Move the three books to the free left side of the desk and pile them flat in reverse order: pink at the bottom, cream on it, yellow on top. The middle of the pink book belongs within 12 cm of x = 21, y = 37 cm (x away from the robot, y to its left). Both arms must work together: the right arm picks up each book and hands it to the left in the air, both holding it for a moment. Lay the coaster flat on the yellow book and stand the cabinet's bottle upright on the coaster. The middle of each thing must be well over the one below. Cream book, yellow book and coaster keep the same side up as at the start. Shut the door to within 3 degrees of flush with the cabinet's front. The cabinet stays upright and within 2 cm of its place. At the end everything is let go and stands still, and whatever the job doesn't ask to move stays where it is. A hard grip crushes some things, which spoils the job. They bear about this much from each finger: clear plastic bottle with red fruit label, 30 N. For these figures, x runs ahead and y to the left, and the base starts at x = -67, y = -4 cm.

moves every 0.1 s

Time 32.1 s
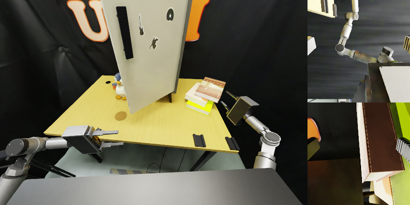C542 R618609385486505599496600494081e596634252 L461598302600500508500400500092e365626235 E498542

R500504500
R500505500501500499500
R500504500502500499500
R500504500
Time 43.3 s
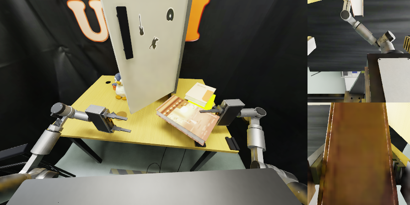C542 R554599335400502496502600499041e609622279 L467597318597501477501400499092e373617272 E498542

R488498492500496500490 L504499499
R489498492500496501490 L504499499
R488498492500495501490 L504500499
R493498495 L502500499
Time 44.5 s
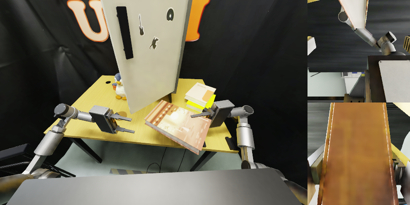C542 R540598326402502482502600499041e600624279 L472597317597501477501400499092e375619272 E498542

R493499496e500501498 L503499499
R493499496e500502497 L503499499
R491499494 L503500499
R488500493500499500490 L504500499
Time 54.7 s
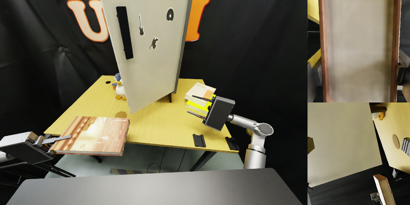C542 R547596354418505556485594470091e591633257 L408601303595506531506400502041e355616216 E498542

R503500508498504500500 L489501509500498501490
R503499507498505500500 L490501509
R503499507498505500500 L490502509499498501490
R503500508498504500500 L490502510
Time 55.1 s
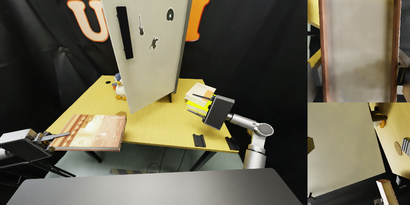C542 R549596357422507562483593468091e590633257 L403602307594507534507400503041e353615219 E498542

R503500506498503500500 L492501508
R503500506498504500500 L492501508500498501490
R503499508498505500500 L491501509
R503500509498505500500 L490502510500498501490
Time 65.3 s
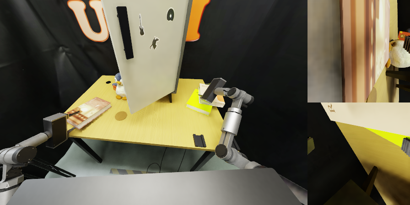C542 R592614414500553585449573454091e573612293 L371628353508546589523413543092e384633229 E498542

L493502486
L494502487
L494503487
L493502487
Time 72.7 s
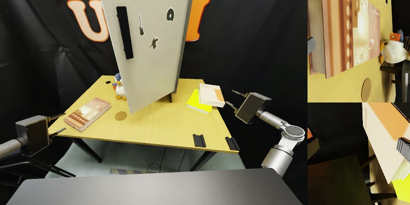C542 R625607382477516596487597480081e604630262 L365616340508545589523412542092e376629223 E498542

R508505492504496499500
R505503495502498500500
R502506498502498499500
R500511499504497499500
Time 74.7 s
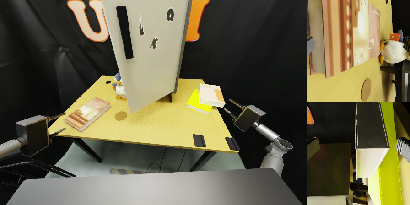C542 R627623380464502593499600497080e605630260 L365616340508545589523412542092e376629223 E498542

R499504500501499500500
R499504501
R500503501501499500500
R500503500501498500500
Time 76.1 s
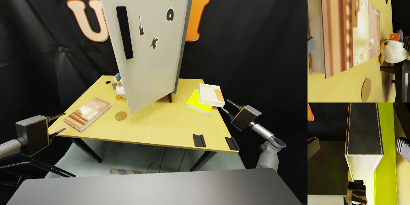C542 R626626384461499592500600501080e606629264 L365616340508545589523412542092e376629223 E498542

R495500513
R495499514
R496499510
R496499510
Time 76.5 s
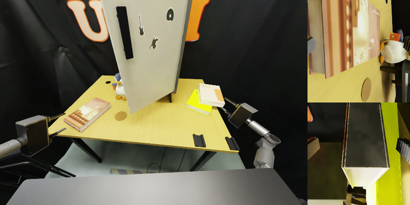C542 R624626389461499592500600501080e605628268 L365616340508545589523412542092e376629223 E498542

R495499512
R495499513
R495499513500499500500
R494499513
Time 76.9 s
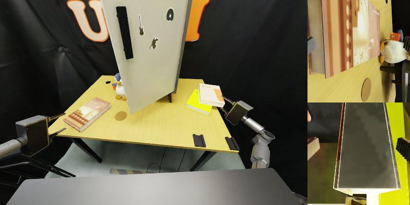C542 R621626395460499592500600501080e605626271 L365616340508545589523412542092e376629223 E498542

R495499512
R496499510
R498499506500500500460
R499499502500500500460
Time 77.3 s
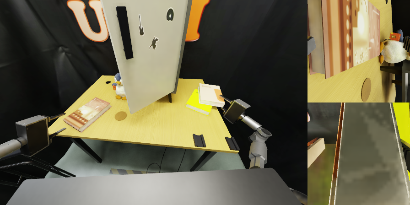C542 R620626398460499592500600501063e605625274 L365616340508545589523412542092e376629223 E498542

R500500500500500500460
R500500500500500500460
R500499500500500500460
R500498500500500500460
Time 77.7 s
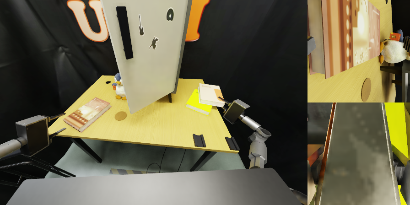C542 R620627398461501592500600499040e605625274 L365616340508545589523412542092e376629223 E498542

R500498500500500500460
R500499500500500500460
R500488497
R499477494
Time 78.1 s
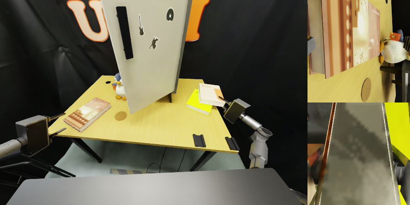C542 R620624398460501592500600499040e604626273 L365616340508545589523412542092e376629223 E498542

R499474493
R499474492
R500485496
R500496499
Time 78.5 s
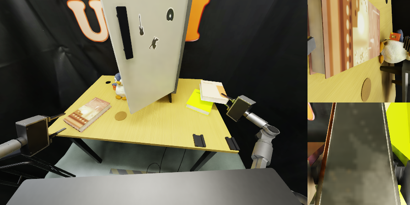C542 R619616395460501592500600499040e604626272 L365616340508545589523412542092e375629223 E498542

hold
hold
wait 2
R496498497500497500490 L504496497500503499500
R492497493500495500490 L508493494500506498500
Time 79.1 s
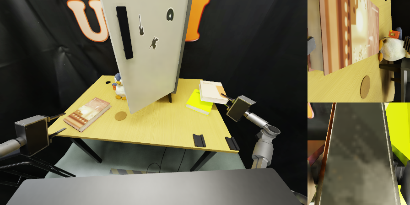C542 R618616394458501591501600499040e605626272 L366615339511545589523412542092e374629222 E498542

R491496492500494500490 L509492492501506498500
R491497492500494500490 L509492492501505498500
R491497492500494500490 L509493492500506498500
R491497492500494500490 L509492492500506498500
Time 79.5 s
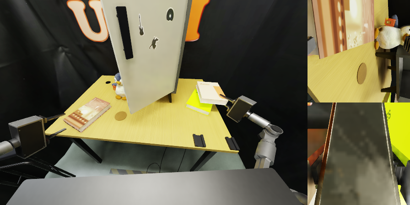C542 R614615391449502586501600499040e607626272 L370612336521544588524411539092e370626219 E498542

R495498496500497500490 L505496495500503499500
R495498496500497500490 L505496496500504499500
R492497493500495500490 L509493493501506498500
R490496492500494500490 L509492492501506498500e498498500
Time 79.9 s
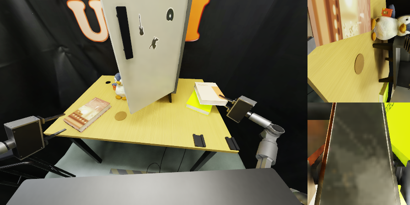C542 R611614388444502583501600499040e609625272 L373610333528543586525410536092e368625218 E498542

R490497492500494500490 L509493492500505498500e497498502
R491497492500494500490 L509492493500505498500
R491497492500494500490 L509492493501506498500
R491496492500494500490 L510492492501507498500
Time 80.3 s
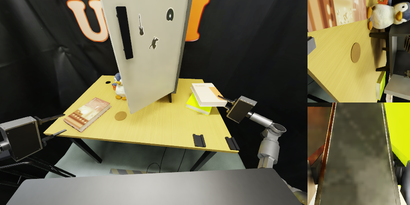C542 R606613385436502577501600499040e611624273 L377606330537541584525409533092e366624218 E498542

R491496492500493501490 L511493492500506498500
R491497492500493500490 L511494493500506498500
R490497492500494500490 L510494493501506498500
R490497491500494500490 L510493493501506498500
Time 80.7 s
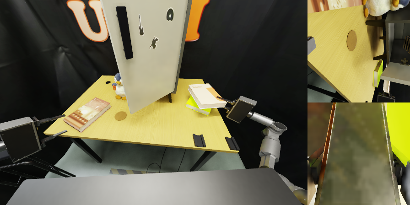C542 R602612381429502570501600499040e613623274 L382604327546539580525408530092e364622218 E498542

R492497493500495500490 L509494494500506498500
R492497493500495500490 L510495495500506498500
R490496492500494500490 L512495495501506498500
R490496491500493500490 L512495495501506498500
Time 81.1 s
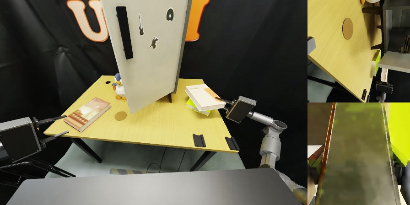C542 R598611377423502564501600498040e614622275 L387602324554537576525407528092e362622219 E498542

R490497491500493501490 L512495495500507498500
R490496491500493500490 L513495495500507498500
R492497493500495500490 L509496496501505499500
R493497494501495500490 L509497497501505498500
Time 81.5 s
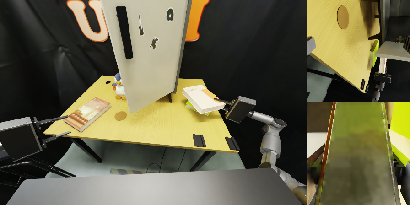C542 R594610374417502556501600499040e616621277 L391600322561535571525406525092e361621220 E498542

R491497492500494500490 L513497497500506498500
R490496491500494500490 L514497497500506498500
R490497491500494500490 L514497497501506498500
R490497491500493500490 L514497497501507498500
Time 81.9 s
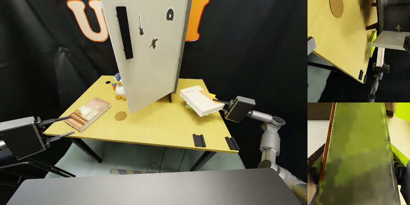C542 R590609370412502548502600499040e616619278 L397599321569533565524405522092e360621222 E498542

R492497494500495501490 L510498498500505498500
R493497494500495501490 L510499498500505498500
R491497492500494500490 L513499498501506498500
R490496491500494500490 L514498499501506498500
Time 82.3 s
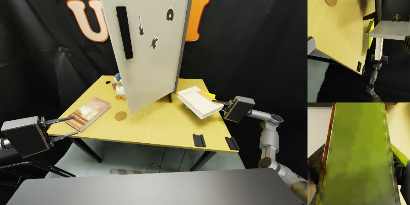C542 R586608367409502541501600499040e617618280 L403599320575530559523405519092e359621224 E498542

R490497492500494500490 L514499499501506498500
R491497492500494500490 L514499498500506498500
R492497492500494500490 L512499498500506498500
R491497492500494500490 L513499499501506498500
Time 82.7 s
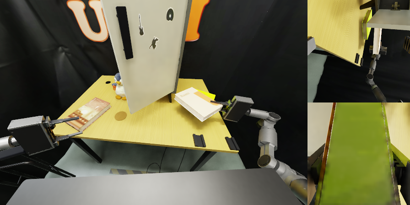C542 R583607363406502533501600499040e617617282 L408599320580528553522404517092e359621226 E498542

R491497492500494500490 L514499499501506498500
R491497492500494500490 L514499499500506498500
R490497492500494500490 L514499499500506498500
R490497492500494500490 L514499499501506498500
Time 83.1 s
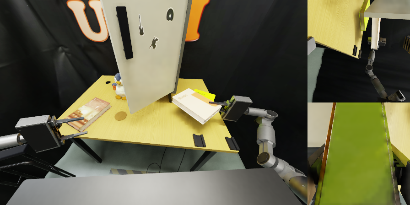C542 R578606359403502523502600499040e616615285 L414599319586525544521403514092e359621230 E498542

R492497493500494500490 L512499499501505498500
R492497493500494500490 L512499498501506498500
R491497492500494500490 L513499498500506498500
R490497491500494500490 L514498499500506498500
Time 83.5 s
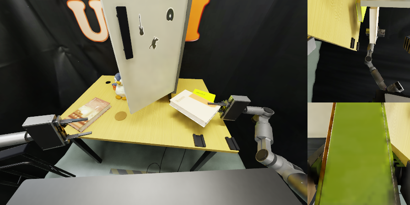C542 R574605356401502514502600499040e616613287 L420599318590522537519402511092e359621234 E498542

R490497491500494500490 L514499499501506498500
R490497491500494500490 L514499499501506498500
R491497492500494500490 L513499499500506498500
R491497492499495500490 L512499499500506498500
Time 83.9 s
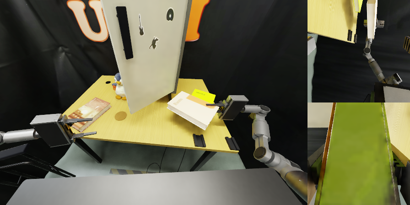C542 R570603352400502506502600499041e614612289 L426599318594519528517402509092e360622238 E498542

R490497492499496500490 L512499499501506498500
R489497491500495501490 L513498498501506498500
R489497491500495501490 L513498498501505498500
R489497491500495500490 L513499499501505498500
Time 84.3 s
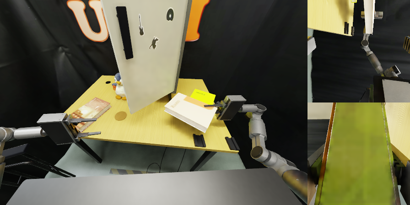C542 R566602348400501499501600499041e612613290 L431598317597516521515401506092e361622242 E498542

R490497491500495500490 L513499499500506498500
R493498494 L509499499500504499500
R493498494500498500490 L508499499500503499500
R491497492500497500490 L510499499501505498500
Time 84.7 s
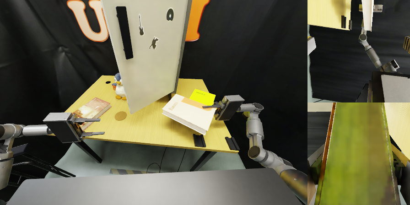C542 R562601345400502494502600499041e609613290 L436598317598513514513401505092e363622246 E498542

R489497491 L511499499501505498500
R489497491500497500490 L511499499500505498500
R489497491500497500490 L510499499500505498500
R489497491500497500490 L511499499501505499500
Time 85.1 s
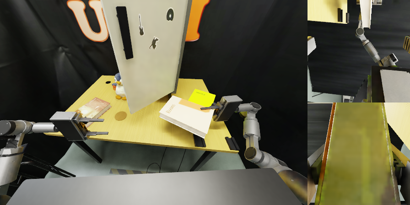C542 R558600341401502489502600500041e606615290 L440598316599511507510401504092e365622250 E498542

R489497491500497500490 L511499499501505499500
R493498494 L507499499500503499500
R493498494499499500490 L507499499500503499500
R490498492499498500490 L510499499501505498500
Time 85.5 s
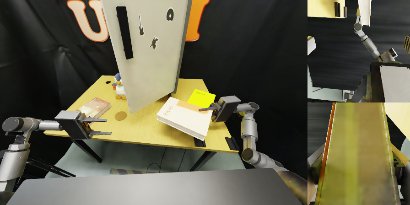C542 R554599338401502486502600499040e603616289 L444598316600509501509400503092e366622254 E498542

R489498491 L511499499501505498500
R490498492500498500490 L510499499500504498500
R489498491 L510499499500505498500
R489498491500498500490 L511499499501505499500
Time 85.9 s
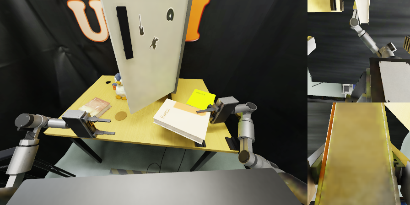C542 R549598334401502483502600500040e599618288 L448598316600506493506400501092e369623258 E498542

R489498491 L511498499501505499500
R491498493 L509499500500504499500
R491499493500499501490 L509499499500503499500
R489499492 L511499498500503498500
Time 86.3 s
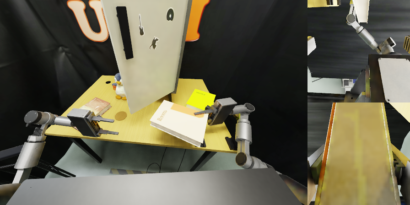C542 R545598330402502482502600500040e596620286 L453598315599504488504400501092e372622262 E498542

R489499491 L511499498501504498500
R490499491499499500490 L511499498501504499500
R489499492 L511499499500503499500
R489499492 L511499499500503499500
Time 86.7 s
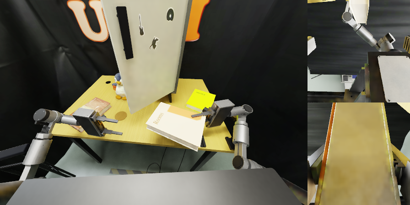C542 R541597326402502480502600500040e592622283 L457597314598502483503400500092e375623265 E498542

R489499491 L512499498500504499500
R490499493 L510499498500503499500
R491500493500499500490 L510500498
R490500492 L513500497501501500500
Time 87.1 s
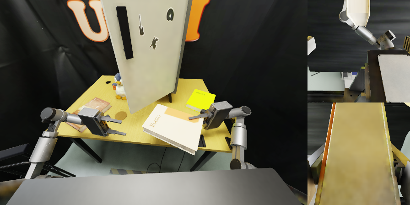C542 R537597323402502480502600500040e589623281 L461597314598502479502400500092e378623267 E498542

R489499492 L513499497
R489499492 L513499497500501499500
R489500492 L514500497
R489500492 L514500497
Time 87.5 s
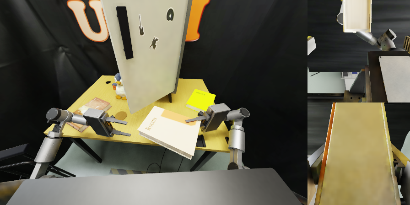C542 R532597318402502479502600500040e585625277 L468598312598501478501400499092e381624267 E498542

R489500492 L513499497500501500500
R490500492 L512499497
R491499493 L511500497
R491499494 L511500497
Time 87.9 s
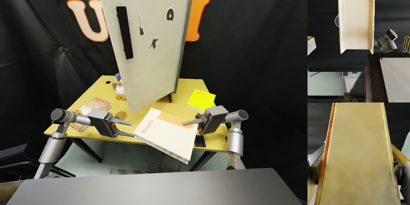C542 R528597315402502479502600500040e582627274 L473598311597501477501400499092e384625267 E498542

R492500494 L511499498
R492500495 L510499498
R493500496 L509500498
R494500496 L508500498
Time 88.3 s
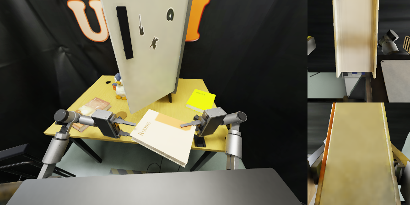C542 R525597312402502479502600500040e580627272 L477598310597501477501400499092e387626267 E498542

R494500496 L507500498
R495499497 L506500498
R495499497 L506500498
R496500498 L505499499
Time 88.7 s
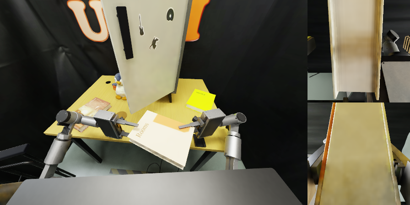C542 R523597311402502479502600500040e578628270 L480598310597501477501400499092e388626267 E498542

R496500498 L505499499
R496499498 L504500499
R496499498 L504500499
R497500499 L504499499
